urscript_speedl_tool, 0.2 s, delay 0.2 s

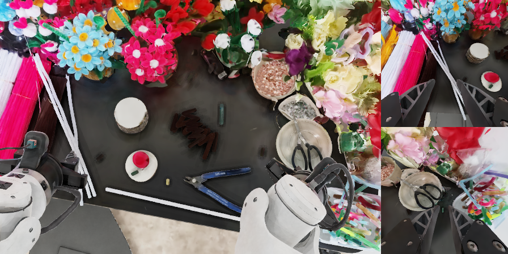R 207 994 158, 35 87 34, 70 0 -72, 21. L -234 975 208, 10 84 54, 98 0 -18, 45. Camera 1059, 0 97 26, 100 0 0

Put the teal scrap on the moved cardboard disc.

speedl(in_tool([-0.012, 0.001, 0.036, -0.07, 0.05, 0.16]), a=5) # right
rq_move(200) # right
speedl(in_tool([0.000, 0.000, 0.000, 0.00, 0.00, 0.00]), a=5) # left
rq_move(116) # left
